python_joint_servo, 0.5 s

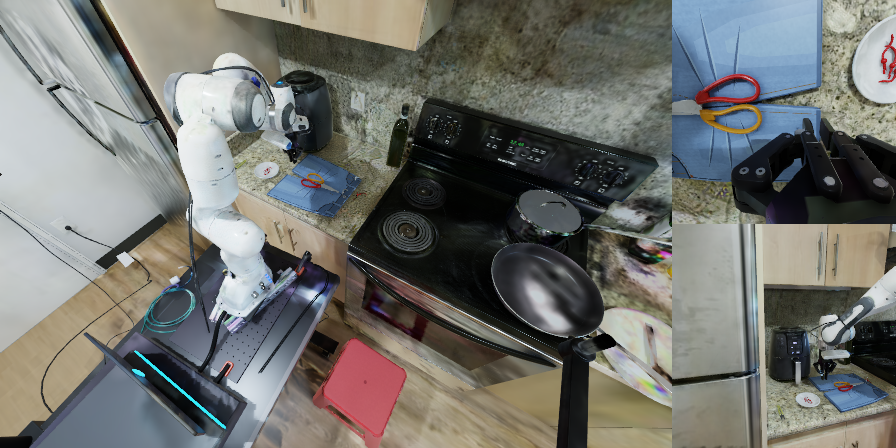R joints -7 10 22 -127 -6 137 27, 532 134 87, 0 0 -100, 18 98 0, 16. Camera -260 -488 881, 54 27 -80, 44 -90 -1
arm.servo_j([-0.127, 0.181, 0.377, -2.211, -0.109, 2.394, 0.463])
arm.gripper.move(0.016)

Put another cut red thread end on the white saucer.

arm.servo_j([-0.347, 0.256, 0.091, -2.091, -0.025, 2.362, 0.354])
arm.gripper.move(0.017)
